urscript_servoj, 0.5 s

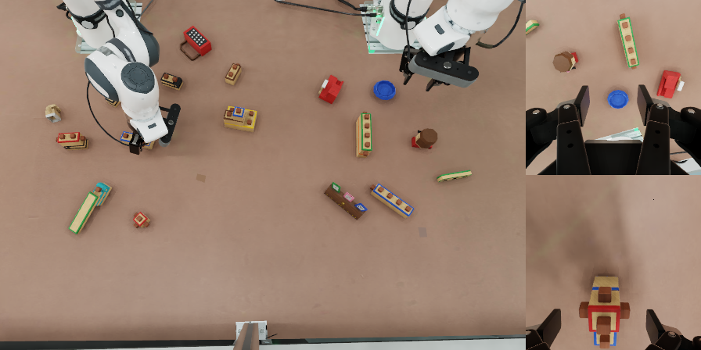R joints 7 16 22 -133 -27 135 -28, 424 -331 59, -5 -25 -97, 98 -22 1, 88. L joints -72 -35 48 -133 27 106 -18, 414 405 332, 0 0 -100, -35 -94 -1, 52. Camera 885 16 1050, -32 2 -95, 1 100 2
servoj([0.1188, 0.2712, 0.3833, -2.3277, -0.4720, 2.3536, -0.4868]) # right
rq_move(0) # right
servoj([-1.2579, -0.6184, 0.8295, -2.3196, 0.4651, 1.8436, -0.3168]) # left
rq_move(105) # left

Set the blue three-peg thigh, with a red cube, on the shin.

servoj([0.1245, 0.2984, 0.3714, -2.3241, -0.4925, 2.3702, -0.4547]) # right
rq_move(106) # left
